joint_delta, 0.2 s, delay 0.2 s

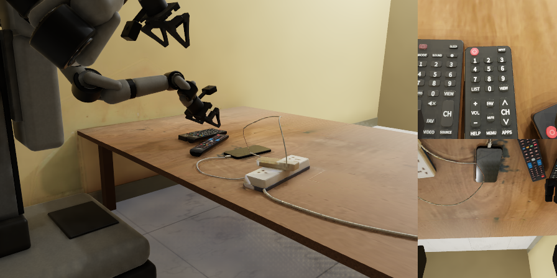R joints 51 79 114 -139 24 -67 -91, 274 -244 354, 56 3 -83, -2 100 3, 89. L joints 8 -36 -9 -88 -26 51 12, 594 3 62, 70 4 -72, 7 -100 1, 89. Camera -258 -1025 341, 62 75 -25, 77 -64 0

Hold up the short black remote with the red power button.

R500500500500500500500499 L500496503507495497506465
